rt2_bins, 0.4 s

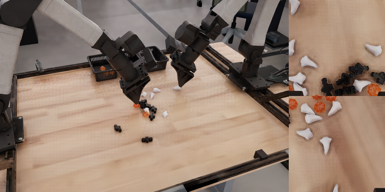R 57 -186 35, 20 49 -85, 93 -37 0, 33. L 11 22 36, -10 -53 -84, -98 18 0, 29. Camera -727 264 595, 77 -29 -57, -35 -94 0

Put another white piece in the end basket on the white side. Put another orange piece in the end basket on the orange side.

0 128 128 128 128 128 128 136 128 128 128 128 128 129 155
